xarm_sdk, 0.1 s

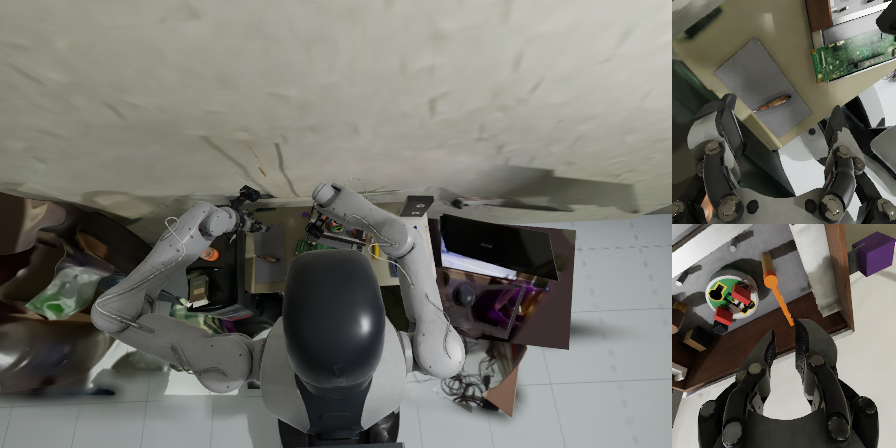R 517 17 61, 14 7 -99, 61 78 14, 17. L 433 260 206, 21 -36 -91, -51 -83 21, 77. Camera 70 -22 1280, 31 0 -95, -5 -100 -2
right.set_servo_cartesian([516.7, 16.8, 61.2, 171.9, 3.7, 141.6])
right.set_gripper_position(122)
left.set_servo_cartesian([432.7, 260.3, 206.0, 167.0, -20.8, -27.0])
left.set_gripper_position(544)

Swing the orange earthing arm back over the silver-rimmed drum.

right.set_servo_cartesian([519.0, 18.3, 63.1, 172.2, 5.4, 151.1])
right.set_gripper_position(127)
left.set_servo_cartesian([432.6, 260.2, 206.0, 167.0, -20.8, -27.0])
left.set_gripper_position(546)
